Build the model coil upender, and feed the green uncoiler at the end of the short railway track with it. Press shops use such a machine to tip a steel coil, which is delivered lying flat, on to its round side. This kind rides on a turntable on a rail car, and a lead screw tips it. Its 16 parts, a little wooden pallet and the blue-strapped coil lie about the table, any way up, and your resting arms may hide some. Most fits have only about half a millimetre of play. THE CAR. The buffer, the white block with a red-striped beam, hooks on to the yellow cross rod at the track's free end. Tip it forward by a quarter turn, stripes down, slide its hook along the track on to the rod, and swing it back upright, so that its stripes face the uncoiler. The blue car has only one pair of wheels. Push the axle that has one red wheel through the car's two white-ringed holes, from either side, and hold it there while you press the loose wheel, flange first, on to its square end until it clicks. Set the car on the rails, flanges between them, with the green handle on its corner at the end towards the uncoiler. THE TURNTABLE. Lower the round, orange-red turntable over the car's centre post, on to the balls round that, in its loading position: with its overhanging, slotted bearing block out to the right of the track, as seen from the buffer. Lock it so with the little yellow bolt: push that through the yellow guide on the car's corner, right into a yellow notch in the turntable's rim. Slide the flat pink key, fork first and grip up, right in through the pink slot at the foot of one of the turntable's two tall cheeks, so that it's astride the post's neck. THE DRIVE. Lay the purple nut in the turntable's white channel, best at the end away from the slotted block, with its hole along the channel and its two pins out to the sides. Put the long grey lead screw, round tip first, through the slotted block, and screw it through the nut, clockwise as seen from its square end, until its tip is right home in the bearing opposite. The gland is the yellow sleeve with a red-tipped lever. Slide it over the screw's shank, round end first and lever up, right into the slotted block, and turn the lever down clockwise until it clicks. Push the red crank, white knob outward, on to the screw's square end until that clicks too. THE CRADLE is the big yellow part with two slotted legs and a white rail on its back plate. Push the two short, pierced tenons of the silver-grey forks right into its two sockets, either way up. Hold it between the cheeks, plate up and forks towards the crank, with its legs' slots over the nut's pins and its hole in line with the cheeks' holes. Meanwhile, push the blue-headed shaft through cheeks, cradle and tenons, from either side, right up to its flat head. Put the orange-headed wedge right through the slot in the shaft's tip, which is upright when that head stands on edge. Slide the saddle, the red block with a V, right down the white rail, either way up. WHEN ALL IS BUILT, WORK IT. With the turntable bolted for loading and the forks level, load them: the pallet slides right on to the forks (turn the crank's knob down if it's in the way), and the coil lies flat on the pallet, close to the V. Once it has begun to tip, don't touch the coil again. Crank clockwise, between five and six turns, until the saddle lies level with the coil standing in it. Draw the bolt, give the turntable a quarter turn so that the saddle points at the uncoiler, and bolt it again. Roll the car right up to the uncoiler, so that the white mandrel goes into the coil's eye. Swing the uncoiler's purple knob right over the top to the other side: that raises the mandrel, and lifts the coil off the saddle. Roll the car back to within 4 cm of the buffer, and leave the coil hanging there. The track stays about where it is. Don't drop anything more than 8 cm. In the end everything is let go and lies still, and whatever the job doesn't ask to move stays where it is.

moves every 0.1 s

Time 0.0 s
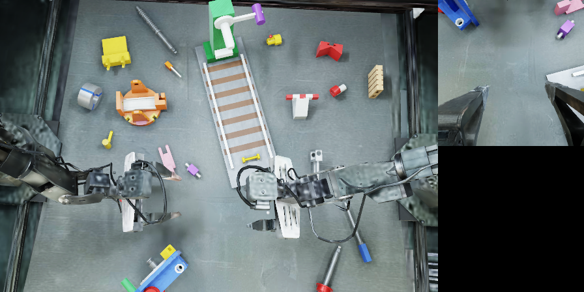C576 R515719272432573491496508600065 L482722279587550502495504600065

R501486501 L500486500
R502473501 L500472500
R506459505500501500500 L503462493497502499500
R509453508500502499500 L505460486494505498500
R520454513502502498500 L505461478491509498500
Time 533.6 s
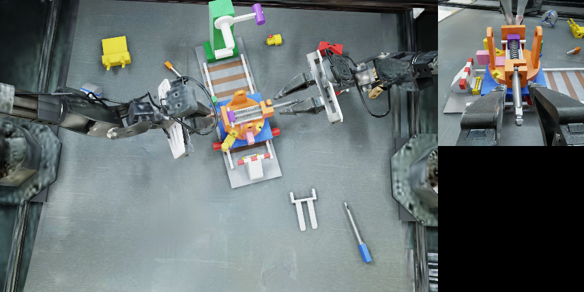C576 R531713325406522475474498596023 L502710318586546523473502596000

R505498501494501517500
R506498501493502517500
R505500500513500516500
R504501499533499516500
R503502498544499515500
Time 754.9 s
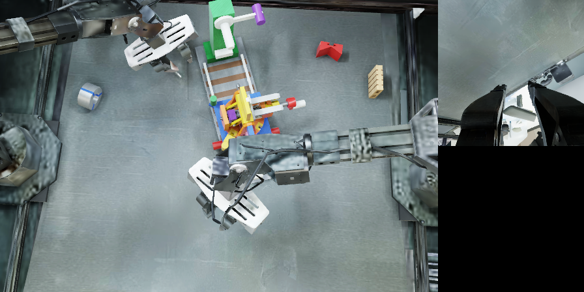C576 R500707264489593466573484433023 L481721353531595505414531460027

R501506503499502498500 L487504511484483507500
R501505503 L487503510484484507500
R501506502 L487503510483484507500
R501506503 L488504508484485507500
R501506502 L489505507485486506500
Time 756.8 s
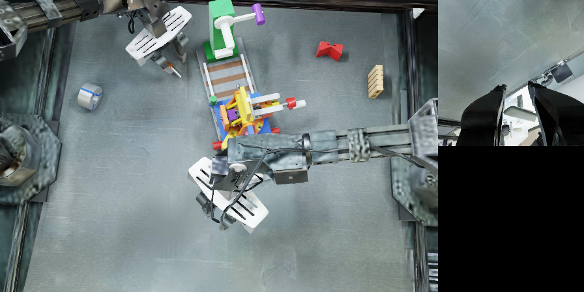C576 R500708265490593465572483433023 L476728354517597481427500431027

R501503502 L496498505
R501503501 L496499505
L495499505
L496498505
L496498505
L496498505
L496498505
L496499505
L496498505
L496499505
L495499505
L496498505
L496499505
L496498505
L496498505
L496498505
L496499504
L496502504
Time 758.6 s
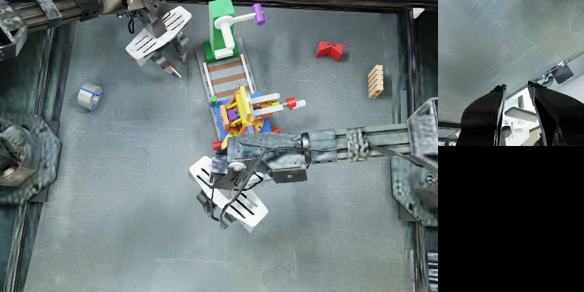C576 R500708265490593465571482432023 L476728354517597481427500431027

L497504502
L497506501
L496507500
L495509497
L496509497
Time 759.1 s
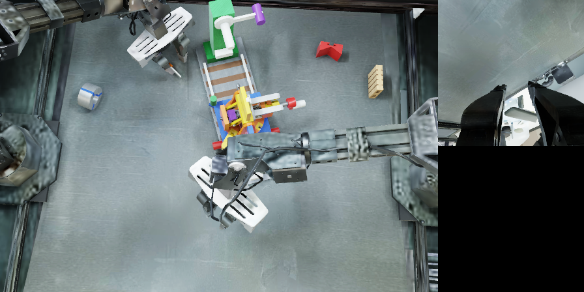C576 R500708265490593465571482432023 L477730355518597482428501430027

L496510496
L496509495
L496509496
L496509497
L496510497
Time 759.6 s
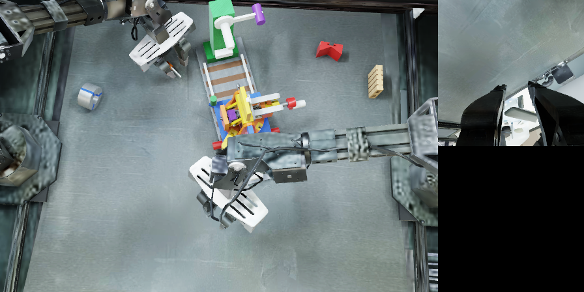C576 R500708265490593465571482432023 L477733354519597482429501430027

L496507497
L496508497
L496509497
L497509497
L496507497
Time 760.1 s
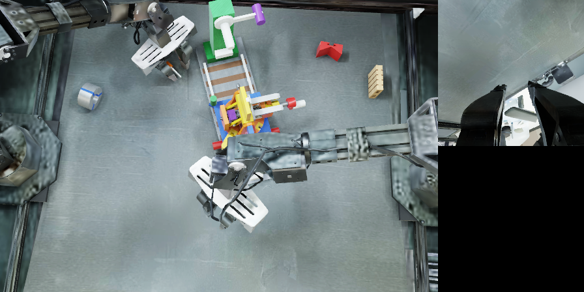C576 R500708265490593465571482432023 L478736353519597482429501430027

L495504498
L495503498
L495501499
L495501499
L495501499
L495501499
L495501499
L496500500
L496501499
L496500500
L496501499
L496501499
L495501500
L495501500
L496501500
L496501500
L496501500
L496500500
L496501499
L496501500
L496500500
L496501500
L496500500
L496501500
L496501500
L496501500
L495501500
L495503500
L495503500
L495503501
L494503501
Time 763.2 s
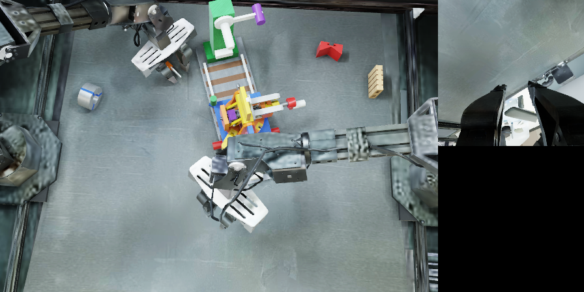C576 R500708265490593465571482432023 L478737353518597481429500430027

L494503501
L500500500500500500500
L500500500
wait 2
L497498502
L494498502
L495497503500500500473
L495498503500500500473
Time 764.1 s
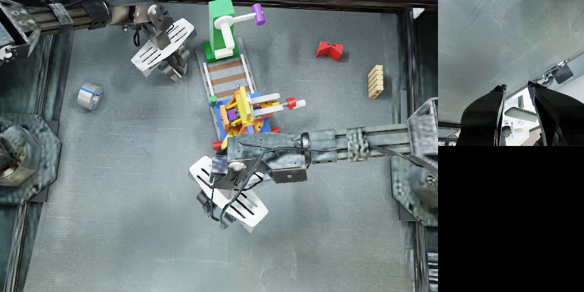C576 R500708265490593465571482432023 L478737353518597481428500431008

L496498503500499500486
L496498503
L496498503
L496498503
L496498503
L496498503
L497498502
L499498501
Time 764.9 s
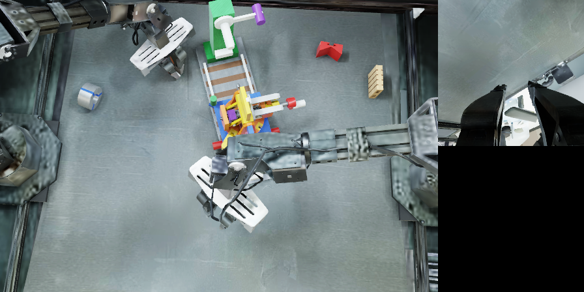C576 R500708265490593465571482432023 L477737353518597481428500430001

L498499500
L499498500
hold
L499498500
L500498500
hold
hold
L500498501
L500498500
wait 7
L500494499
L500490498
L500486497
L501486497
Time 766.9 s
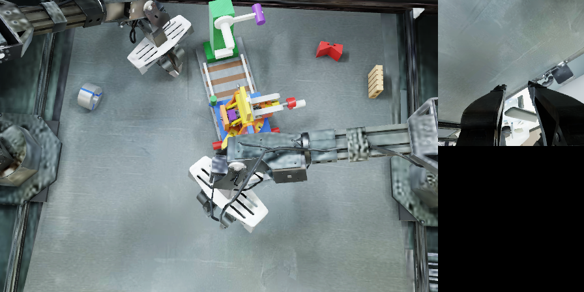C576 R500708265490593465571482432023 L476734353518597481428500430001

L501485496
L502485497
L503489497
L503494499
L505496500
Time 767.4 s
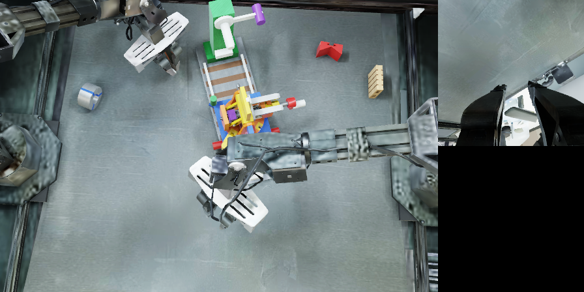C576 R500708265490593465571482432023 L475730352518597481429499430001

L505497499
L505497500
L505497500
L505497500
L505497500
L505497500
L505498500
L504498500
L503498500
L502499501
L502499500
L502499500
L502499500
hold
L502499500
L502499500
hold
L489494494
L476488488
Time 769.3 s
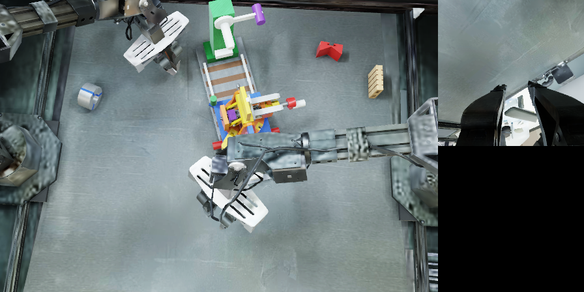C576 R500708265490593465571482432023 L475728351519597482429501430001

L477491488
L473494487
L467496484
L466495484
L465496482
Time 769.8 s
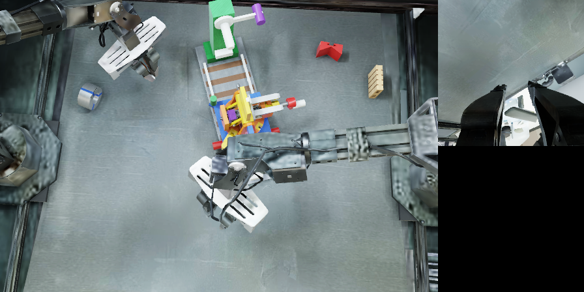C576 R500708265490593465571482432023 L463723345519597482429501430001

L464499478499501502499
L465500478
L466504474499503504499
L466507472500505506499
L475508478500505505499
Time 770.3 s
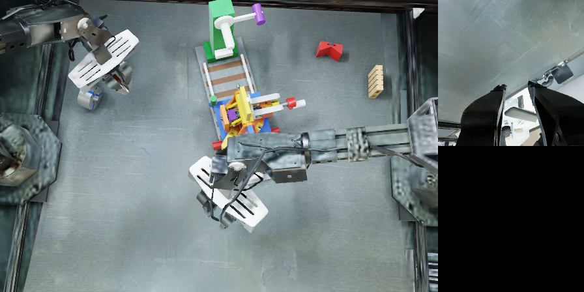C576 R500708265490593465571482432023 L450721336516597483426501432001

L482511477501508508499
L485514474502510511499
L488517472504514514499
L490517474505516515499
L491516478507517515499
